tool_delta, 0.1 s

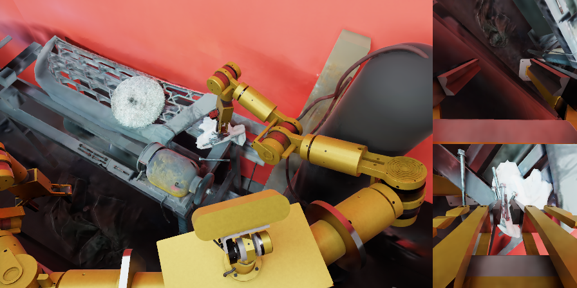R 15 1198 763, -10 99 1, -22 -3 98, 16. L -529 1066 392, -1 100 2, 96 0 27, 91. Camera 1255, 0 86 51, 100 0 0

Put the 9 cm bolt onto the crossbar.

R493495527502499499501
